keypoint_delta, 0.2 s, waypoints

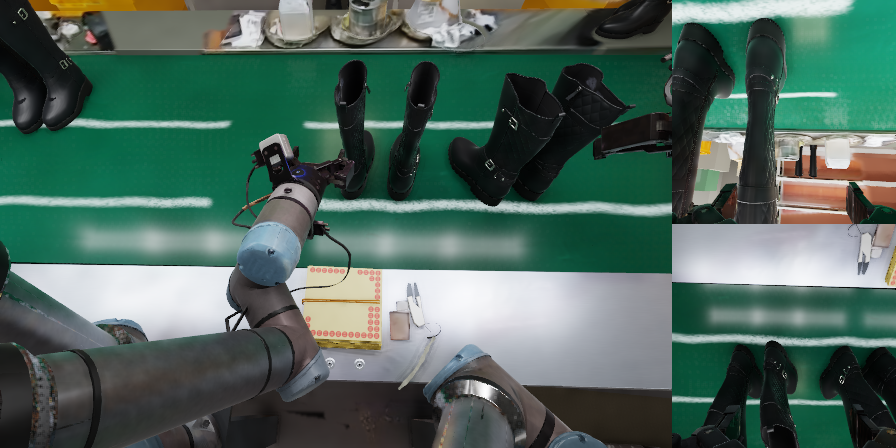R 365 331 286, -1 87 49, -100 -2 0, 88. L -42 516 447, 18 36 91, -98 6 17, 88. Camera 780, -2 88 48, 100 2 0

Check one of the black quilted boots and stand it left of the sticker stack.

L545558537506473510505474505
